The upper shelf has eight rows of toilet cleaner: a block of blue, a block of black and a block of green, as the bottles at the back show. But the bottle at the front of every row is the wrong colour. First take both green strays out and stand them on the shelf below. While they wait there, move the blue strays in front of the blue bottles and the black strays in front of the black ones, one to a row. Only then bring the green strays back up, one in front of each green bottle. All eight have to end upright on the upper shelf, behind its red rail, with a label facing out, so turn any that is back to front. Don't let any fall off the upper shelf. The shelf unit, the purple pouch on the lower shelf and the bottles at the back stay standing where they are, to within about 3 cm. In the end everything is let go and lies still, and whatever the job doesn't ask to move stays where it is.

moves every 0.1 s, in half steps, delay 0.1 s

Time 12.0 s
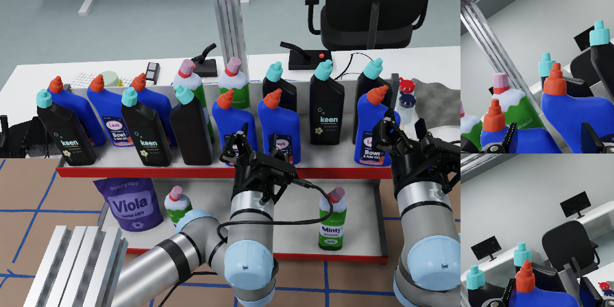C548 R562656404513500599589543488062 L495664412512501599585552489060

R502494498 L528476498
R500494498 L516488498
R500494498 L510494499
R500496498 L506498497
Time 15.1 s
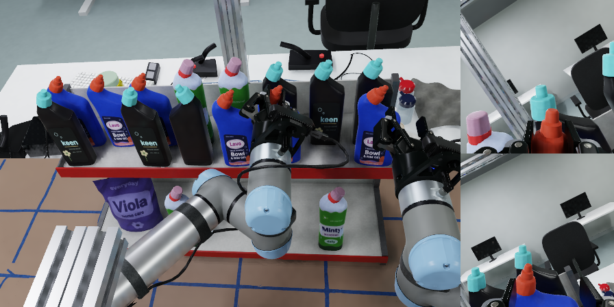C548 R562655404513500599590543488062 L504658433512501599584553489032

L494454499
L494468499
L494478499
L496484499
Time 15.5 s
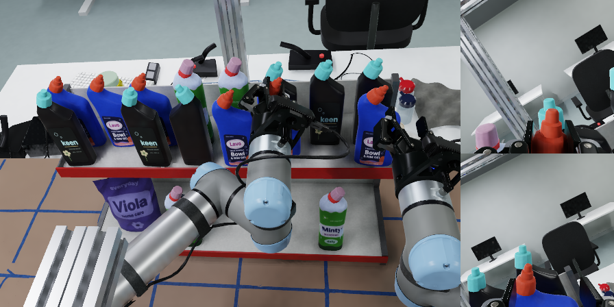C548 R562655404513500599590543488062 L504653433512501599584553489032

L496486499
L496488499
L496490501
L496492501
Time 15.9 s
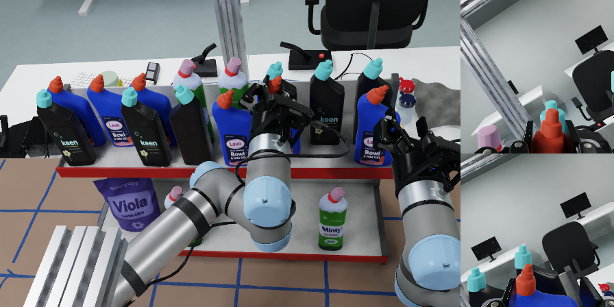C548 R562655404513500599590543488062 L504652432512501599585552489032

L496492501
L496494501
L498496500
L498496500
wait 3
L496498484
L494498469
L487498421
